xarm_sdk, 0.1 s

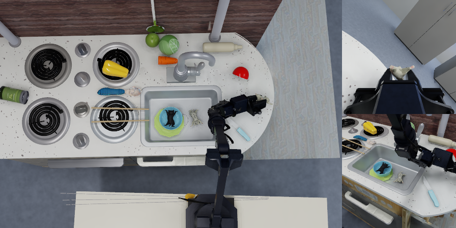R 354 -156 53, 31 -92 -24, -67 -39 63, 23. Camera 75 113 1321, 19 0 -98, -1 -100 -1
arm.set_servo_cartesian([353.7, -155.7, 53.2, 110.7, -47.3, 2.9])
arm.set_gripper_position(342)

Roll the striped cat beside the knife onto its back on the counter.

arm.set_servo_cartesian([358.0, -153.4, 50.8, 120.6, -62.8, -15.3])
arm.set_gripper_position(247)
